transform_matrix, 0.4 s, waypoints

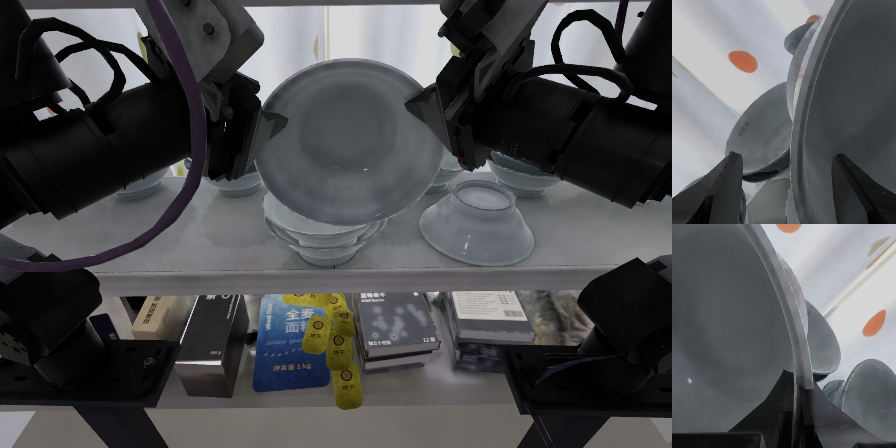R 113 -80 298, 70 70 11, 52 -61 60, 3. L 106 70 300, 73 -67 13, -47 -64 -61, 41. Camera -241 -10 408, 81 3 -59, 3 -100 -1
right matrix: -0.488 0.516 0.704 0.113 0.369 -0.609 0.702 -0.080 0.791 0.602 0.107 0.298; gripper: 0.003
left matrix: -0.491 -0.472 0.732 0.106 -0.386 -0.635 -0.669 0.070 0.781 -0.611 0.130 0.300; gripper: 0.041

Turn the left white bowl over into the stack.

right matrix: -0.486 0.507 0.712 0.113 0.377 -0.613 0.694 -0.080 0.788 0.606 0.107 0.296; gripper: 0.000
left matrix: -0.498 -0.496 0.711 0.110 -0.364 -0.624 -0.691 0.060 0.787 -0.603 0.130 0.296; gripper: 0.000
